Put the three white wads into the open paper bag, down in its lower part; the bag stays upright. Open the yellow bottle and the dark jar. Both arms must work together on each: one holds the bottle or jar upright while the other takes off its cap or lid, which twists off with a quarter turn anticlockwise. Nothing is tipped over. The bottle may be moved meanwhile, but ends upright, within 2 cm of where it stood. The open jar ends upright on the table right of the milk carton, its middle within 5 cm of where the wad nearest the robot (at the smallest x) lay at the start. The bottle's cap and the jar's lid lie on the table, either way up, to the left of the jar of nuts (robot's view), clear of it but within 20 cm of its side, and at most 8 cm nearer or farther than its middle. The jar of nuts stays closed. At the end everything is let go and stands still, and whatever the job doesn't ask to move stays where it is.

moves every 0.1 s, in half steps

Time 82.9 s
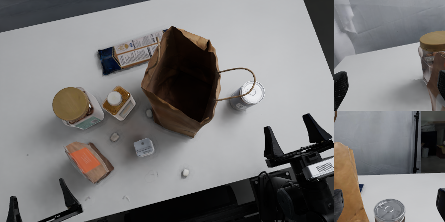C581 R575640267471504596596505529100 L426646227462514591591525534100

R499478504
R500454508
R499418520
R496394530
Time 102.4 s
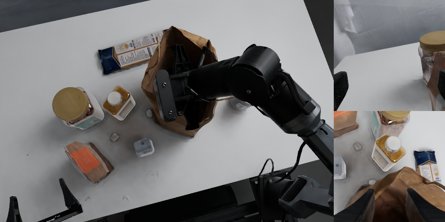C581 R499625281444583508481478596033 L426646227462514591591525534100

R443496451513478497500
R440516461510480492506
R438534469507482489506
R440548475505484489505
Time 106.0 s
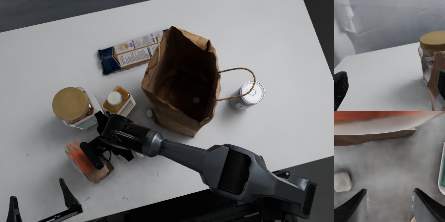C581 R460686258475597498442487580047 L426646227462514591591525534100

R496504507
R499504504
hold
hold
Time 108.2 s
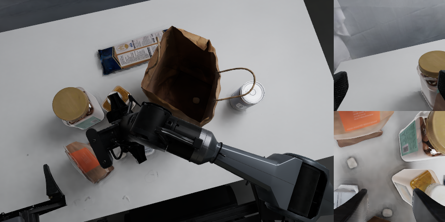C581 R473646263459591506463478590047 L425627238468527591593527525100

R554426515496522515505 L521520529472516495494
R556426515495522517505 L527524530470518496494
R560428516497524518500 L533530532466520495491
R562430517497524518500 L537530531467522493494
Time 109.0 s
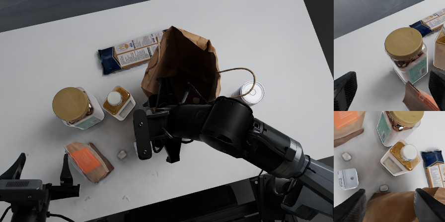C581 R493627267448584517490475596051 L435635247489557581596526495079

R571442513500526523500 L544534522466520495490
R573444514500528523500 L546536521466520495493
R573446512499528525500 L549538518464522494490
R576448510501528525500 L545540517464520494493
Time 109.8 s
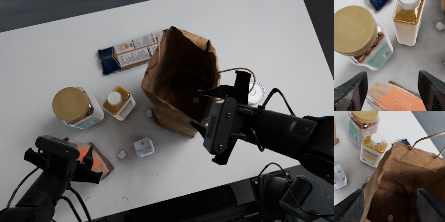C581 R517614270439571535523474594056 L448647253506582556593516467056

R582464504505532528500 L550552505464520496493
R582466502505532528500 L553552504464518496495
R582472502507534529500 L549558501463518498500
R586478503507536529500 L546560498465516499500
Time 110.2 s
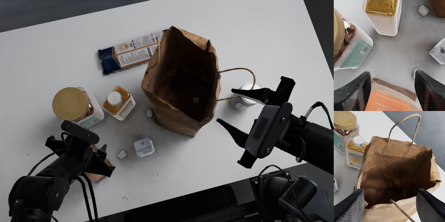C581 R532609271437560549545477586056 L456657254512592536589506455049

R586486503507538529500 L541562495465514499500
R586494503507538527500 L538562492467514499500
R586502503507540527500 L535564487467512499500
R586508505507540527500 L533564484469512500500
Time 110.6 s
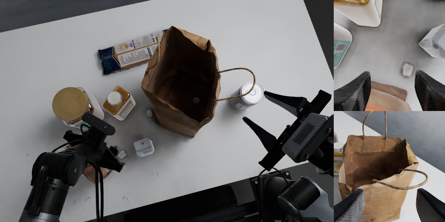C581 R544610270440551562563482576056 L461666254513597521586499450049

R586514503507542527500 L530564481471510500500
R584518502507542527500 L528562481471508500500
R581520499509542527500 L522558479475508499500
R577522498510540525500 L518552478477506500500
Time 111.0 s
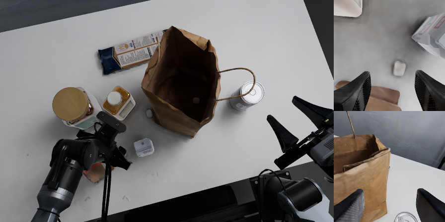C581 R561614270453539579583489555056 L465676252513599506584492446049

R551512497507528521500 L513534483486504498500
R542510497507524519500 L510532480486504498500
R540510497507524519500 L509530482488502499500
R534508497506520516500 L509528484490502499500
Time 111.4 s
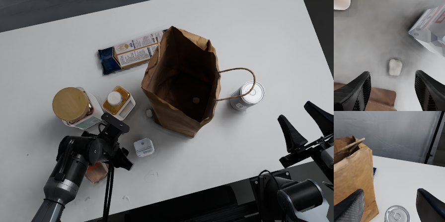C581 R568618270462533586590495542056 L466681250513599499583489446049

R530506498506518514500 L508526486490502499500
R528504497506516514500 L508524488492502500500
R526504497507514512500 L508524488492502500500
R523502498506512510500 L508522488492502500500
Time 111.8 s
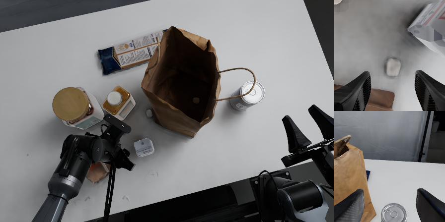C581 R572621269467530589594501535056 L466683249513599496583487446049

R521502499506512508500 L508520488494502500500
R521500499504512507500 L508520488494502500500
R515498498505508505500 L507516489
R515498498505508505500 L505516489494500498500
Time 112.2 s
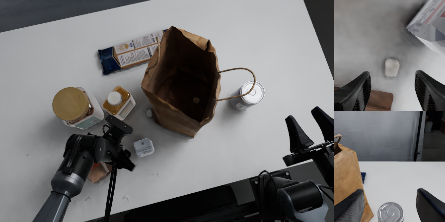C581 R574622269470528591595504530056 L467685248512599494583487445049

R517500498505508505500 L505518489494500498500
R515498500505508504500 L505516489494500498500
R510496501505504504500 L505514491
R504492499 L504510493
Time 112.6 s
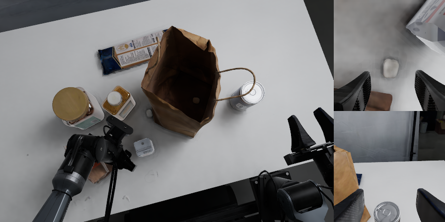C581 R576623269473527592596505527056 L467686247513599493583486446049

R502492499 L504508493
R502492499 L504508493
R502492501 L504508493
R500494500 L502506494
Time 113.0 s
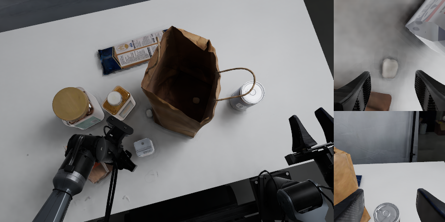C581 R577622269473526593596505526056 L467687247513599492583485446049

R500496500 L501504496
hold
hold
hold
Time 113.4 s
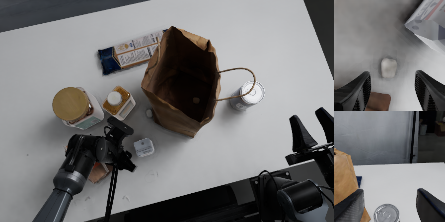C581 R577622269473525593596505526056 L467687246513599492583485446049

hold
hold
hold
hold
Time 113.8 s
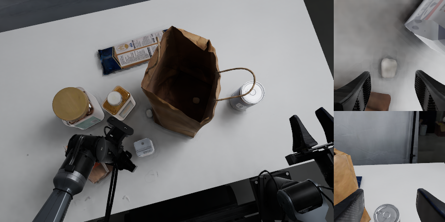C581 R577622269473525593596505526056 L467687246513599492583485446049

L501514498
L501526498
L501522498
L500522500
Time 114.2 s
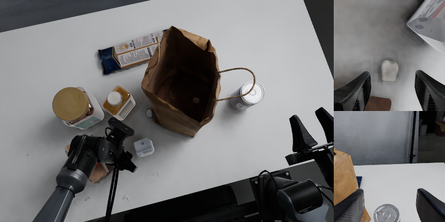C581 R577622269473525593596505526056 L467690246513599492583484446049

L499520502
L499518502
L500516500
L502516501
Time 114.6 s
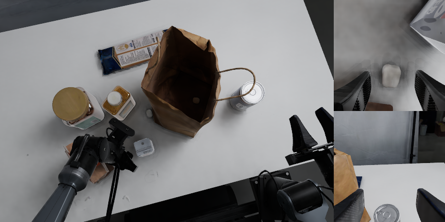C581 R577622269473525593596505526056 L467694246513599492583485446049

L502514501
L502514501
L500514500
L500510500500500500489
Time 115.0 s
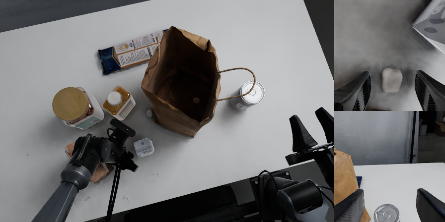C581 R577622269473525593596505526056 L467696246513599492583485446046

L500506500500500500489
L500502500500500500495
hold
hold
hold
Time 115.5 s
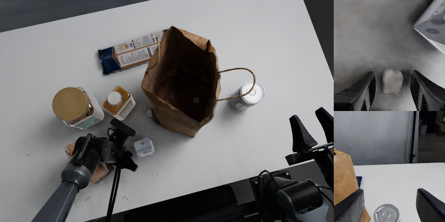C581 R577622269473525593596505526056 L467696246513599492583485446039

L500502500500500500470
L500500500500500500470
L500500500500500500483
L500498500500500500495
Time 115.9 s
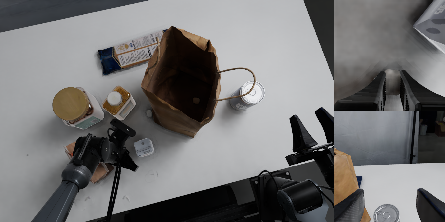C581 R577622269473525593596505526056 L467696246513599492583485446014

L500498500500500500495
L500500500500500500495
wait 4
L498476501
L498452501
L503426505506516500490
L507408506510530501490
L513412491510542503504
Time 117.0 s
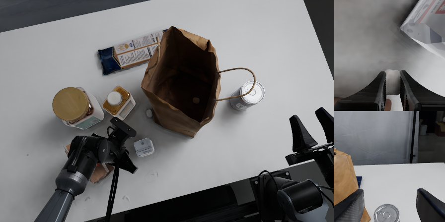C581 R577622269473525593596505526056 L469686247513599494577486438014

L519420474507548504500
L524434459505550505500
L525444453503550505500
L528456452501550504500
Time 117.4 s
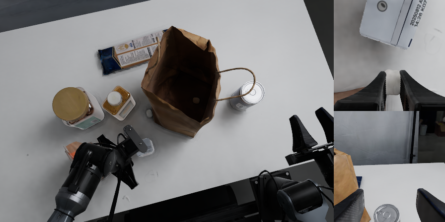C581 R577622269473525593596505526056 L474677240511599493558488419014

L530464452501550504500
L532474457501550504500
L535482464501550502500
L541492472501550502500
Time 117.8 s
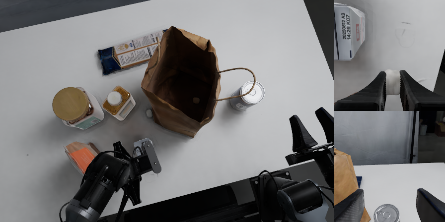C581 R577622269473525593596505526056 L480675233507599490533488406014

L544496475501550502500
L548502478501548502500
L548510478499548504500
L547518480499548504500
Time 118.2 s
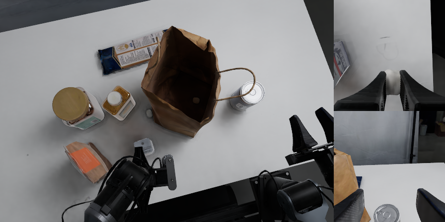C581 R577622269473525593596505526056 L488676229504599488507488401014

L548524482499550504500
L545538485499548504500
L545548487499548504500
L533554494499540502500
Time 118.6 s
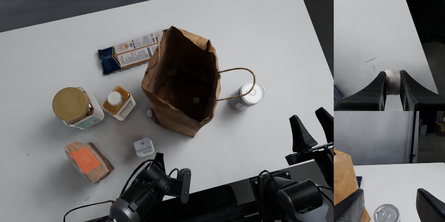C581 R577622269473525593596505526056 L495683224498599484481484403014

L523554498501532502500
R490500499498494493500 L514550504502520501500
R479502501495488488500 L505548505501510502500
R463504500493476481500 L498540506
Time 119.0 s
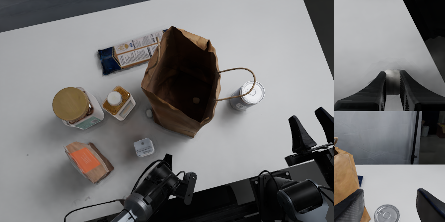C581 R575621269471526592595502530056 L498691224496599485471484406014

R451508499488470476500 L497534503
R443512497487466472500 L497528503
R443514495488464470500 L497524503
R444516493488464470500 L497516503
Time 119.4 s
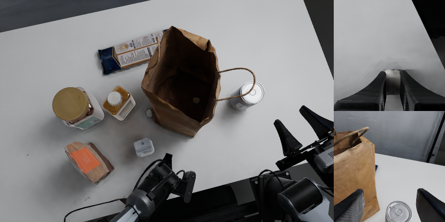C581 R567622268459533585589493546056 L498695224496599485470485406014

R444516491488462470500 L498508501
R445518489488462470500 L498504501502502501527
R442518486487460472500 L498502501502502501527
R440518484489458472500 L498502501500500500517
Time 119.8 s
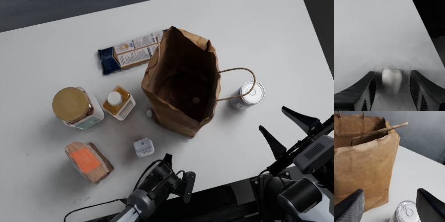C581 R557624266448546572573480565056 L498696224496599485470485406039

R443518482489458472500 L496500501
R443520480491460473500 L498478501
R444520478491460473500 L498454501
R446520477490462475500 L497428510504490499500
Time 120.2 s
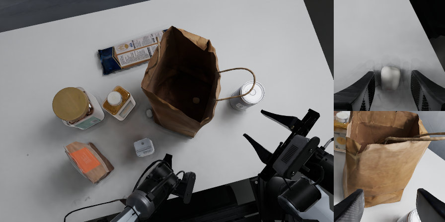C581 R549626264441556558554474580056 L498693224496599485470485406040

R451520476490462475500 L493408517507478498500
R464516482493472481500 L493426517507478498500
R460518479493470481500 L486430521507468496500
R455520475493466479500 L482430526508462494500
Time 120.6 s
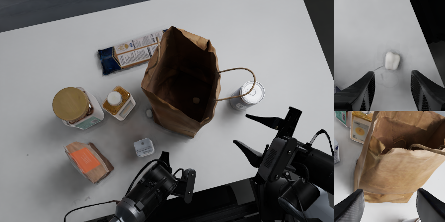C581 R542628261439564547536470588056 L497682227500599489481489402040

R450522472492460475500 L476424533510454492500
R448524469493458473500 L476424535513452491500
R449526467493458473500 L472428536513452489507
R449528465493458473500 L469430537513452489507
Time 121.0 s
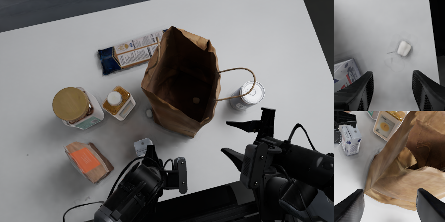C581 R534631257440573532511468594056 L494672232507600497505496400044

R452530464492458475500 L465434538515452490507
R452532464492458475500 L462438539515452490500
R452534462492458475495 L458440540515454490506
R452534462494456476495 L455442542515454490500
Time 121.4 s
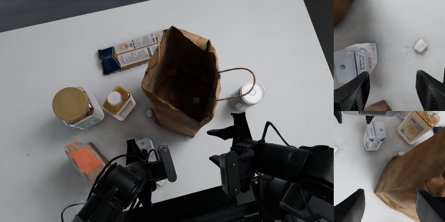C581 R526636252445582518485470594053 L488663238512599507529503404052

R454536463494456476500 L453442543518454488506
R454538463495456474500 L453444543518452488500
R455540461494456476500 L451444543518454488506
R457544459494456476500 L451444543518454488500
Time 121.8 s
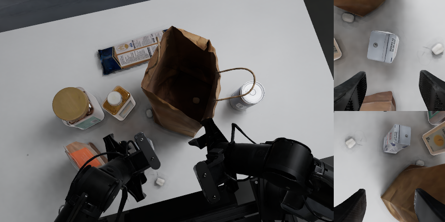C581 R519642247454589505460474588052 L480656244514597518552508415059

R459548460494456476500 L449444542520454487505
R460550458494456476500 L449444544523452485500
R460554458496456476500 L447442543525454486506
R460556458496456476500 L447442543525454486500
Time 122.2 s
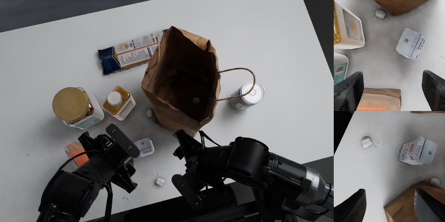C581 R512649242464593496440480577052 L473651249514595528569511428065

R462562456496456478500 L445442543525454486505
R466564458496456478500 L443440541525454484500
R468568458496456478500 L442440538525454484500
R470570459495458480500 L440438538527454485500
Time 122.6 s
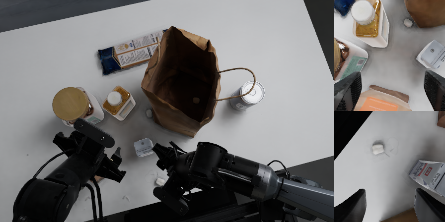C581 R505658237476596489422487561052 L464644254512591540585512448069

R474574460496460482500 L439438535527456485500
R476574460496462482500 L437438533527456485500
R477574465495464486500 L436438530527456485500
R478570467497468489500 L436438528527456485500
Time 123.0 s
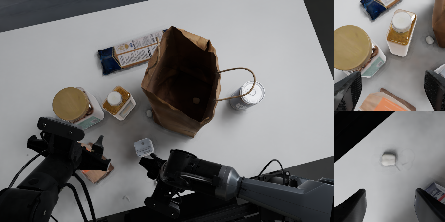C581 R501672231490598484409497540052 L453637259507584553596509474069

R484548477498478493500 L457450521522468489500
R485542479497484495500 L460452518521472491500
R486540482497486497500 L460454516519474491500
R490534485497488497500 L465456513519478493500
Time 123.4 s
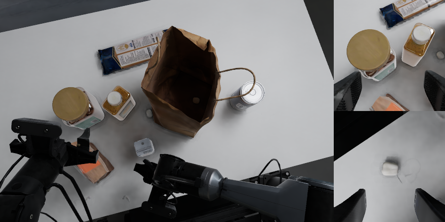C581 R499679228494598483405500531052 L447633262502580560599506489069

R494532486497488497500 L468458512519480493500
R494530486497490497500 L472460511516482494500
R494528486496492499500 L473462509516482494500
R495524488496494499500 L477464508516484494500
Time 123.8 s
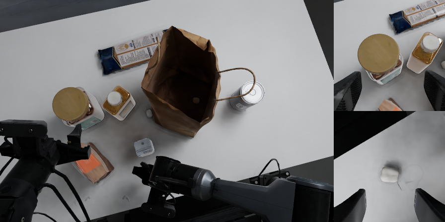C581 R498683227495598483404500526052 L443631262499578563600504497069

R497522489496494499500 L479466509516486494500
R499524487497494497500 L479468507514486495500
R501524488497494497500 L479468507514486495500
R502526486495496496500 L480468505514486495500
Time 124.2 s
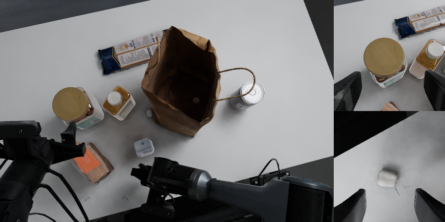C581 R497685226495598483403499524052 L441629263497576565600502503069

R503520488495496496500 L482470505511490497500
R505516489495498496500 L488472505511494499500
R506512491 L493474504509496498500
R506510491 L495476505508496500500
